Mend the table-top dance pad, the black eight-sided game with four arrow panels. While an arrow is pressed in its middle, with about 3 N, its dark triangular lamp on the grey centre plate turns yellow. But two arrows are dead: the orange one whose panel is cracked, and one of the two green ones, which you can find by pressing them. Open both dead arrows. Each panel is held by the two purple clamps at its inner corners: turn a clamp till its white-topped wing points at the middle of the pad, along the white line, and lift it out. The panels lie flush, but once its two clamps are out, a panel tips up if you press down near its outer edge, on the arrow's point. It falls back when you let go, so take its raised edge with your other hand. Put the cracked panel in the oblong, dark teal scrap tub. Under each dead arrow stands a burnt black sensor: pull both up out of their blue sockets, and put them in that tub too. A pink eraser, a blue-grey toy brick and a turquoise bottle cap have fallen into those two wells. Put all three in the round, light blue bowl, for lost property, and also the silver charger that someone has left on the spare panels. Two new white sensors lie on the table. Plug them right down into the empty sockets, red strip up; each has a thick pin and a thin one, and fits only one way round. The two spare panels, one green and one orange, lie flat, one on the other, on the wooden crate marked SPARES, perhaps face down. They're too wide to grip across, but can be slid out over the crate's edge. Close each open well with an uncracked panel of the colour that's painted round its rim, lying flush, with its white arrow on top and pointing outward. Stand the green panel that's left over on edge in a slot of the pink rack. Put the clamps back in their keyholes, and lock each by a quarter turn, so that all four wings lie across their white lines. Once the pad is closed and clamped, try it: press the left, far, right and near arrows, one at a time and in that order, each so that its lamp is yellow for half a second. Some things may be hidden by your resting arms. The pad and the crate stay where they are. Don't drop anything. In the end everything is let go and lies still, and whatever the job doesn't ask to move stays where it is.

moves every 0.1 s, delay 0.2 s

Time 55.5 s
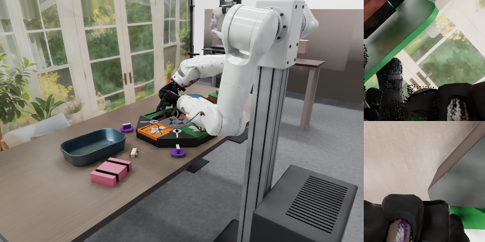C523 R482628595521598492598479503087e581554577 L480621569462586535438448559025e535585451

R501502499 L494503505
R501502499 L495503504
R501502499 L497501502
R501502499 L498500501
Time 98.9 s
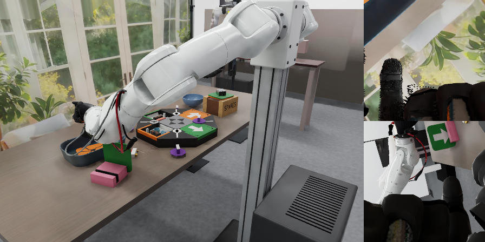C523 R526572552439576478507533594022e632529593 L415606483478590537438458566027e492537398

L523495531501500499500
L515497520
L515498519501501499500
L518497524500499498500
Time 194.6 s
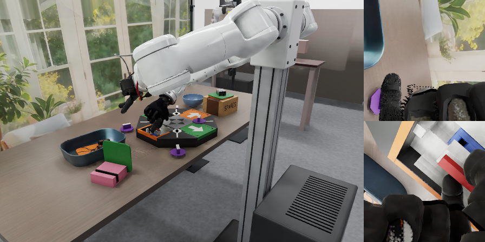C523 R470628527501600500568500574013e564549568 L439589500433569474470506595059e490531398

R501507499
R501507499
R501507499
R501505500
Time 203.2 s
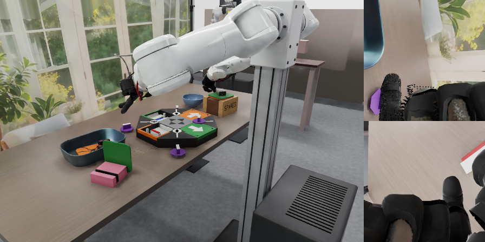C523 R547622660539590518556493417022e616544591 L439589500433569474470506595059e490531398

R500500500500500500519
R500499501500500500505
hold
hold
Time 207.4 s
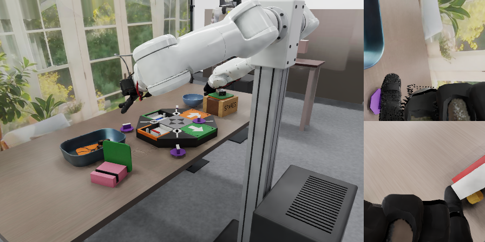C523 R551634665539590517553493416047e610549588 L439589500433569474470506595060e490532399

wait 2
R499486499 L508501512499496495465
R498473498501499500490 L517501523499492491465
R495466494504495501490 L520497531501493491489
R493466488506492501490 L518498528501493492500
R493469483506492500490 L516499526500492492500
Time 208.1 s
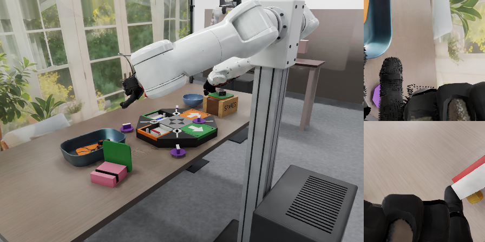C523 R550628663539590519555494416047e614546590 L444591505442575468464511592025e487535405

R493472481507491500490 L516499525500493492500
R491473479507490501490 L515498525500493492500
R492474478507491500490 L516499525500492492500
R496484486505495500490 L509498517501495496500
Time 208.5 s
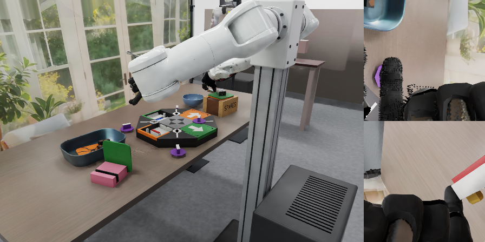C523 R545615656535588532565502424047e622541591 L451591515456581462455516588025e484541417

R493487483505493501490 L510499517501495495500
R490484477507491500490 L514501520499492492500
R489486473506490500490 L517499526500493492500
R488490471507490500490 L516499526501493492500
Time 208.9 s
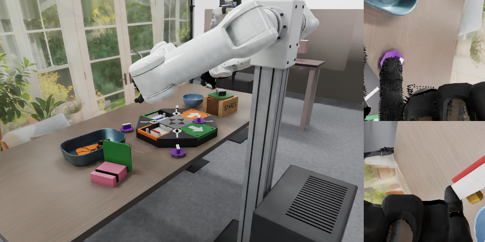C523 R542607648531584544573509432047e626538592 L456592522468585458448521583025e482545427

R488492469508490500490 L517500526500492491500
R488496468506490500490 L516499524500492492500e506510533
R488498469506490499490 L516499524500492492500e507508532
R487500468507490499490 L517501524500492491500
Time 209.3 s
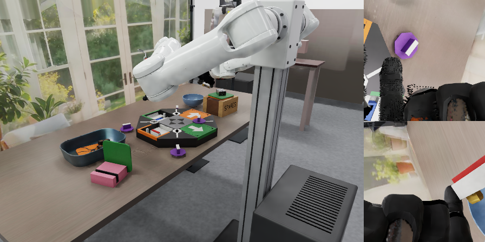C523 R536602637523579558582517445047e628538591 L463592532483588455443528577025e483548441

R485502466506490500490 L517501525500492491500
R484503465506490500490 L516500524500492491500
R485503465506490500490 L516500524500492491500
R484504464506490500490e495515494 L516500524500492492500
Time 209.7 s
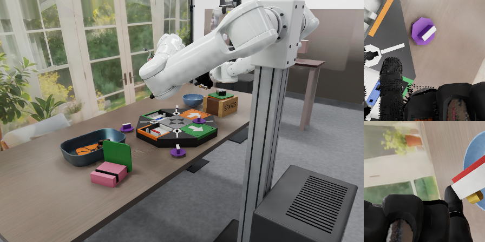C523 R530601625514571569589522460047e627540591 L470592542500589454438536570025e485551454

R485504465506490500490e495516494 L515500522499493492500
R485505464506490500490 L514500520499493492500e504490524
R485504465506490500490 L513500519500493493500e503488521
R485504464506490499490 L506499511500496498500
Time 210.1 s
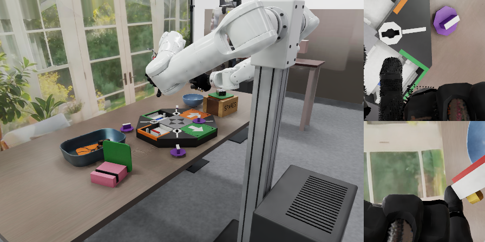C523 R524601611503563578593526476047e625545589 L477593551517587454436545563025e489550465

R485504465507490499490 L502500504
R484504465506490500490
R485504466506490500490
R485503466507490500490 Le495491500
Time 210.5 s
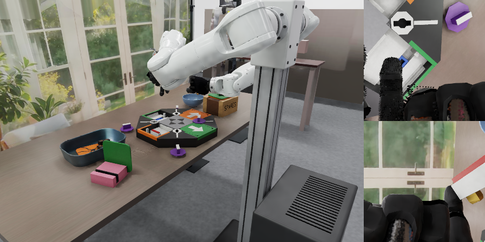C523 R517601597491554584596528493047e621549587 L480593555522587455435547559025e489548470

R485504467507490499490 Le494490499
R485504467507490499490 L496499499
R484503467507490500490
R484503467507490500490
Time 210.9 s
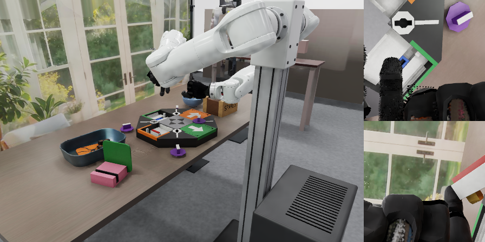C523 R511601584478544587596528510047e616553585 L480593555522587455435547559025e488546470

R484503467507490500490e490513491
R483503467507490500490e490513490 Le496492499
R485505468506491499490 Le495491499
R485506467507490499490 L497499499
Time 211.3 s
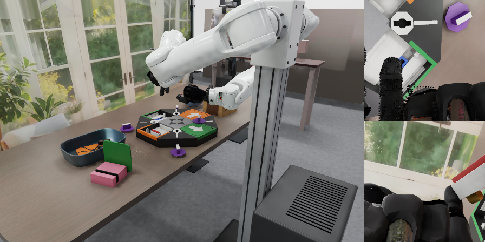C523 R504601570465534587593526527047e611558583 L480593555523587455435547559025e488545469

R484506467508489500490
R484505469507490500490
R484507469507490500490
R483508468508490500490 Le497493500
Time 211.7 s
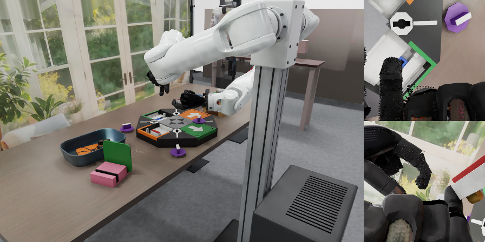C523 R498603557452525584587522543047e606561579 L479593555522587455435547559025e486543469

R484509471508491500490 Le496491500
R491505483504494500490
R488497494503495500490
R483491499504495500490
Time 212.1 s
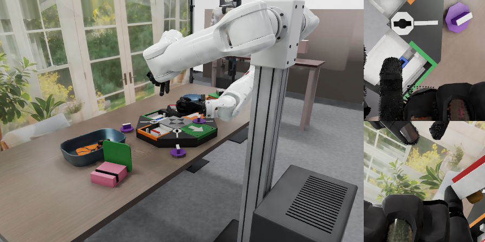C523 R492606545441516579581517556047e599563576 L480593555522587455435547559025e486541469

R482489500504496501490e483489506
R489493500502498500490e485490505
R492493503 Le497493501
R494493505 Le497491501
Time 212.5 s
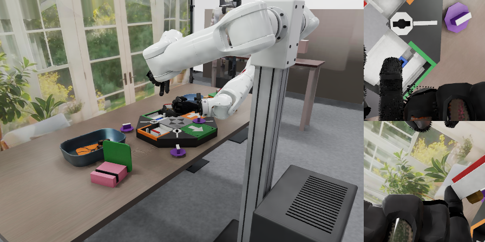C523 R487604544437513576577515562047e595561577 L479593555522587455435547559025e485541469

R496492506
R497493507
R497494507
R497495506
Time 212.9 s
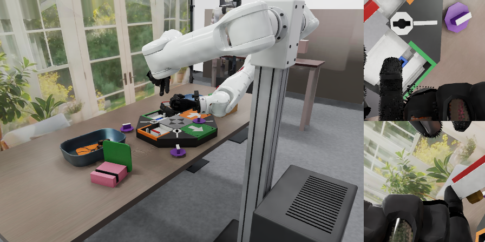C523 R484601545436512576577514562047e593559579 L480593555522587455435547559025e485539469

R496494506
R497496505
R499497504 Le498494501
R500499502e497496503 Le498494501
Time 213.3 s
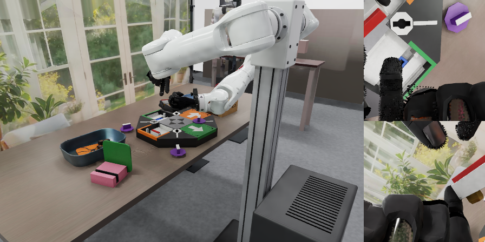C523 R483599547436512576577514562047e593558580 L480593555522587455435547559025e484538469

Re497496502
hold
hold
hold
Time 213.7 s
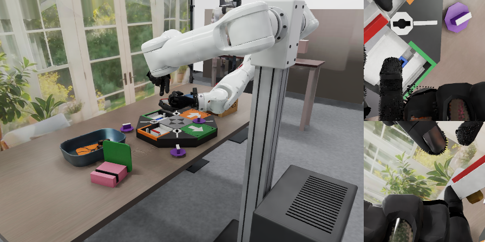C523 R483599548436512576577514562047e592557580 L480593555522587455435547559025e484537469

L502507498499500499500
L504513497
L504513496
L503511496499499499500
L503509496
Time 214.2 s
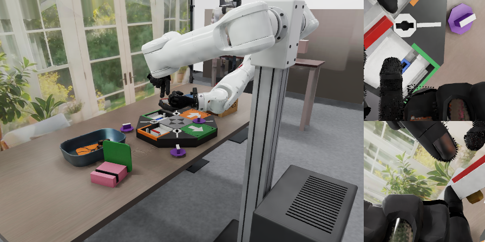C523 R483599548436512576577514562047e592557580 L480596555523586455435548559025e484538469

L502509496
L502507497
L502506497
L502506497e498498499
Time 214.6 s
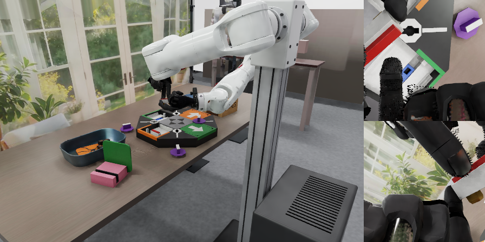C523 R483599548436512576577514562047e592557580 L481599553524586455435549558025e484540468

L502507496e498498498
L500504497
L500502499
hold
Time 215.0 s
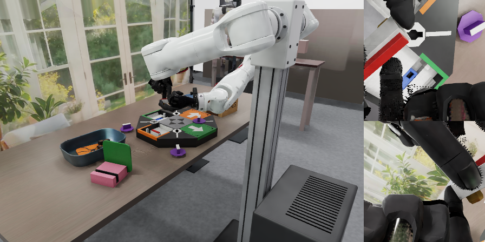C523 R483599548436512576577514562047e592557580 L482601552524586455435549558025e484540467

hold
hold
L500501499499500500474
L500501500499500500474
L500500500500500500489
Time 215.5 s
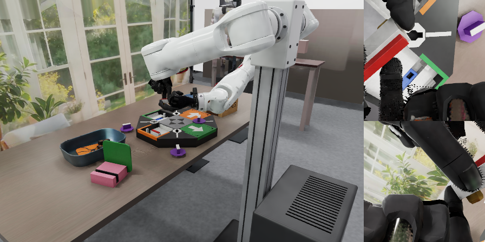C523 R483599548436512576577514562047e592557580 L482601552524586454435549558020e484540467

L500500499500500500489
L500500499500500500489
hold
hold
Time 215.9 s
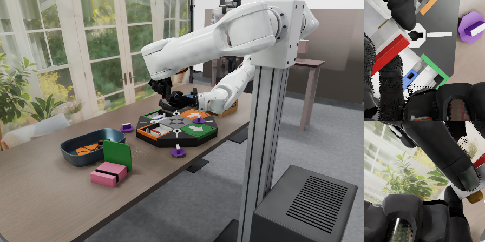C523 R483599548436512576577514562047e592557580 L482601552524586454435549558014e484540467

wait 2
R500500500500500500520
R500500501500500500520
R500500501500500500514
hold
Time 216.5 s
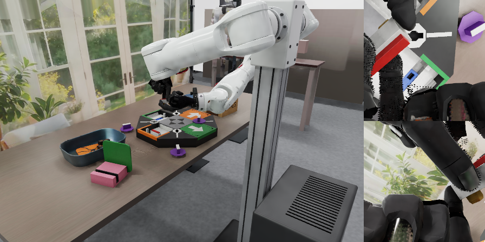C523 R483599547436512576577514562054e592557580 L482602552524586454435549558014e484540467

hold
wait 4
R505506493
R510512485
R513518479 L493508505506500503490
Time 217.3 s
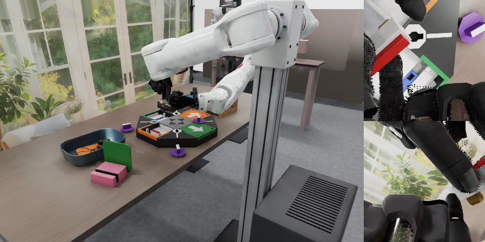C523 R483599547436512576577514562062e592557580 L482602552524586454435549558014e484540466

R514518479 L487516509513500507490
R509512486 L484523507515499508490
R503506493 L486526507515499508490
R513505499e501497503 L485526508516499508490
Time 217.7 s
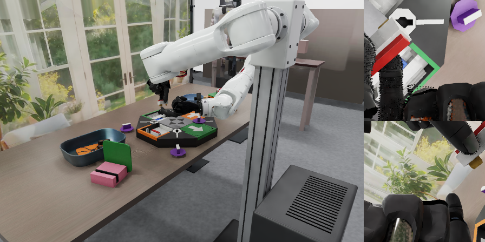C523 R487603542436512576577515562062e593560578 L479604555519591463432539562014e484542464

R525509500e507496506 L486527507516499508490
R533512501 L487524505513499507490
R535512502 L490522503511499506490
R533513501 L491517503509499505490
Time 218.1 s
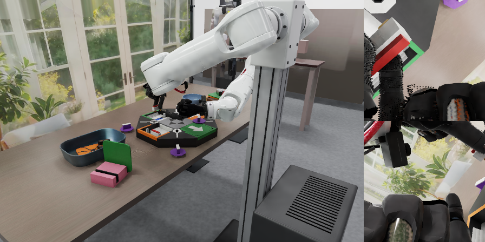C523 R492606541436512576577515562062e594560578 L472612560507599488428513568014e485549457

R531506508495502498500 L496512499503500502490
R531499516490505497500e518486514 L499506498
R523497515492505497500e512486512 L499502500
R513489517491505496500
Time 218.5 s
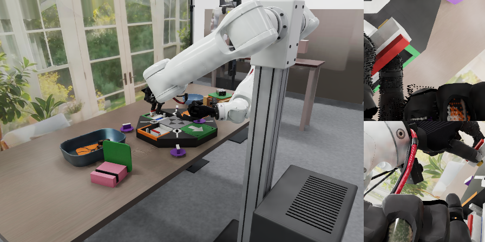C523 R506608544438516577578517560062e602558581 L468618561500600500427500568014e487554454

R510483523486507495500
R508477528484508496500
R508476528484509497500
R508476528485509497500
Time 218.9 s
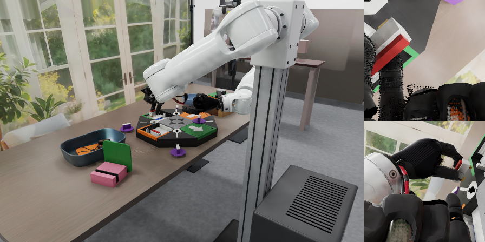C523 R512605552447535577585520549062e608551587 L468618561500600500427500568014e487554454

R508477528485509496500
R508477529485509496500
R507476528485509496500
R507479529485509496500
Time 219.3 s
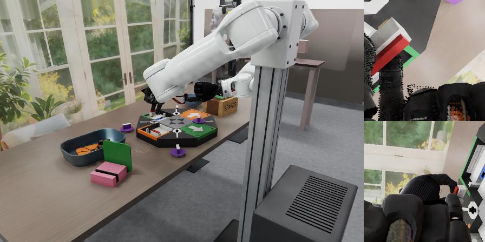C523 R516597563461556573592523532062e617542592 L468619561500600500427500568014e487554454

R507480529485508497500
R507482529486509497500
R507484530486509497500
R507487529486508496500
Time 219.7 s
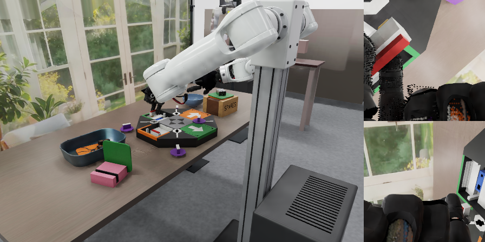C523 R519591574474576560597521514062e626532593 L468619561500600500427500568014e487554454

R507488531486509496500
R507490530486509497500
R507493532486509496500
R508496532486510495500
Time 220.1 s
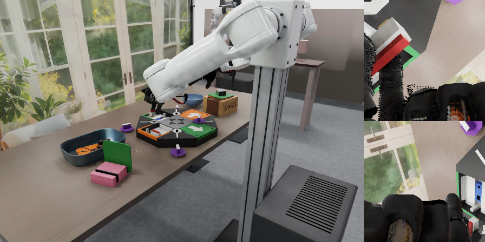C523 R522587584487589543599516498062e634525593 L468619561500600500427500568014e487554454

R507496533486510496500
R507499531486509496500
R507500532486509496500
R507501532485509496500
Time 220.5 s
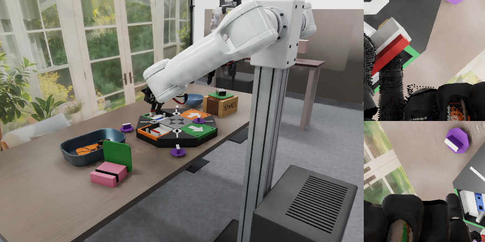C523 R525587595498598522598506482062e638522592 L468619561500600500427500568014e487554454

R507502532486509495500
R504501521493506497500
R503500517493505498500
R504503514490505497500
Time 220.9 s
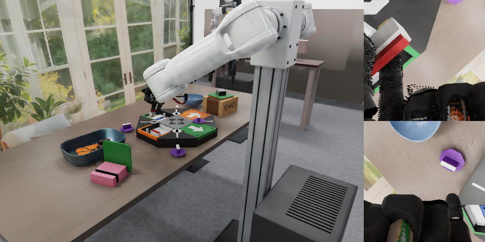C523 R528588606506600501595494470062e638520592 L468619561500600500427500568014e487554454

R504502519492505497500
R501501511495503498500
R501501509496503499500
R501501507495502499500
